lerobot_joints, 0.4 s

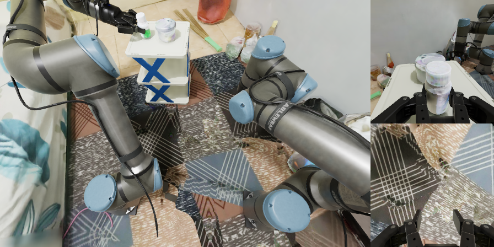R joints -54 -77 -122 -69 90 162, 386 -190 192, 0 0 -100, -80 60 0, 60. L joints -63 -127 -46 -156 38 155, 648 242 387, -14 -95 -29, -99 15 0, 38. Camera -20 -12 790, 47 8 -88, 9 -100 -4
{"right_j1.pos": -54.4, "right_j2.pos": -76.8, "right_j3.pos": -122.3, "right_j4.pos": -69.3, "right_j5.pos": 89.6, "right_j6.pos": 162.1, "right_grip.pos": 69, "left_j1.pos": -63.4, "left_j2.pos": -127.1, "left_j3.pos": -46.5, "left_j4.pos": -155.8, "left_j5.pos": 38.3, "left_j6.pos": 155.2, "left_grip.pos": 43}

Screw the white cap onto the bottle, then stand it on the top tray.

{"right_j1.pos": -54.4, "right_j2.pos": -76.8, "right_j3.pos": -122.3, "right_j4.pos": -69.3, "right_j5.pos": 89.6, "right_j6.pos": 162.1, "right_grip.pos": 69, "left_j1.pos": -63.4, "left_j2.pos": -127.0, "left_j3.pos": -47.2, "left_j4.pos": -155.1, "left_j5.pos": 38.3, "left_j6.pos": 155.1, "left_grip.pos": 0}
